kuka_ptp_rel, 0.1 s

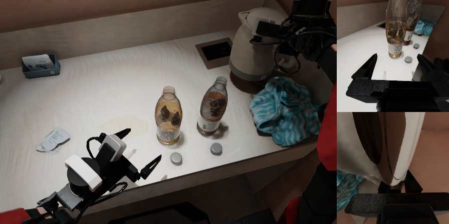R joints -12 115 -102 23 -17 -81, 481 -475 212, 72 -43 -54, 48 -26 84, 27. L joints -55 110 -34 -61 -3 -5, 276 -32 106, 59 -77 -24, -80 -61 1, 99. Camera 29 -45 654, 51 -10 -85, -20 -98 0

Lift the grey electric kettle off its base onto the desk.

R: PTP_REL {A1 0.89, A2 -0.37, A3 1.24, A4 -1.32, A5 4.78, A6 -2.85}
R: GRIP(0.0)
L: GRIP(100.6)
